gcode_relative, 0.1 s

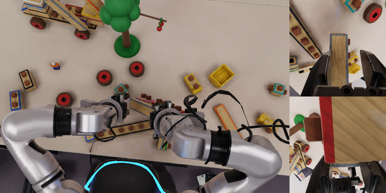R 236 -45 183, 39 24 -89, -91 -3 -41, 31. L 272 41 121, 46 -27 -85, 89 7 45, 39. Camera 75 -31 917, 27 2 -96, 9 -100 0

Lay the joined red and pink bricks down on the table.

T1 G91 G1 X9.7 Y-7.1 Z3.5 A2.5 B2.1 C-2.7 S0.0
T2 G91 G1 X-0.4 Y1.0 Z0.4 A-3.3 B2.0 C1.5 S25.6
